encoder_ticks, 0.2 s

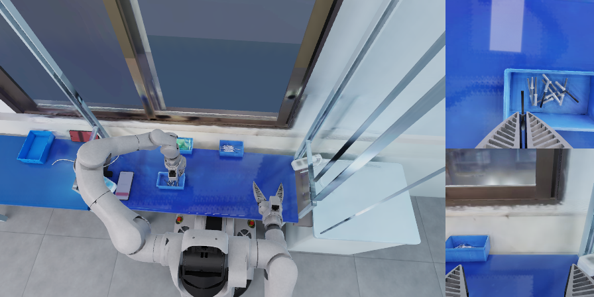R joints -144 4 8 -166 5 -25 7, 349 -255 196, 92 1 -39, 0 -100 -2, 119. L joints -46 47 139 -110 11 -27 -53, 424 196 87, 0 1 -100, -6 100 1, 4. Camera -99 -42 1415, 46 1 -89, 5 -100 1
407,2098,2141,162,2104,1768,2129,119,1522,2579,3634,798,2177,1735,1450,4

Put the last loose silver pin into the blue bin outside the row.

407,2098,2141,162,2104,1768,2129,119,1504,2644,3659,756,2146,1816,1424,0
